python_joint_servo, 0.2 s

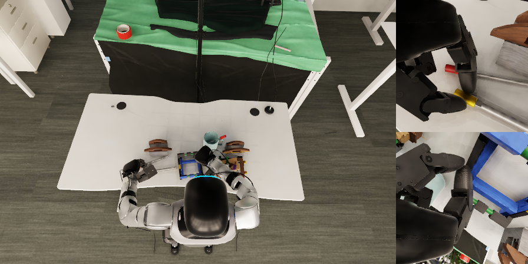R joints -33 -19 52 28 -65 -2 0, 318 -19 23, 19 -10 -98, 51 86 1, 0, tips 5 82 125, 4 88 122, -44 44 62. L joints -6 43 -17 36 16 -6 5, 271 267 14, 4 -34 -94, -99 -13 0, 11, tips 18 -73 127, 17 -87 130, -33 -36 59. Camera -133 37 1129, 50 -3 -87, -1 -100 2
right.servo_j([-0.572, -0.332, 0.913, 0.497, -1.132, -0.041, -0.001])
right.gripper.move(0.000)
right.move_thumb(0.005, 0.082, 0.125)
right.move_index(0.004, 0.088, 0.122)
right.move_middle(-0.044, 0.044, 0.062)
left.servo_j([-0.098, 0.750, -0.291, 0.621, 0.272, -0.102, 0.092])
left.gripper.move(0.011)
left.move_thumb(0.018, -0.073, 0.127)
left.move_index(0.017, -0.087, 0.130)
left.move_middle(-0.033, -0.036, 0.059)

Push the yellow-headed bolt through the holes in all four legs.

right.servo_j([-0.561, -0.329, 0.919, 0.507, -1.132, -0.038, 0.012])
right.move_thumb(0.005, 0.081, 0.126)
left.servo_j([-0.106, 0.748, -0.298, 0.619, 0.278, -0.096, 0.092])
left.gripper.move(0.000)
